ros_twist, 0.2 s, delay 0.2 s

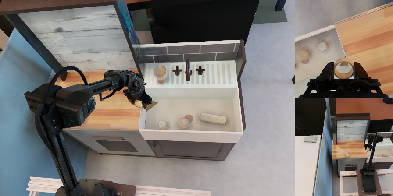R 317 -72 142, 1 2 -100, 30 96 2, 39. Camera 6 -250 793, 44 21 -87, 11 -98 -18

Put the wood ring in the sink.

twist: {linear: {x: 0.053, y: -0.196, z: -0.148}, angular: {x: -0.01, y: -0.03, z: 0.54}}
gripper: {position: 0.028}
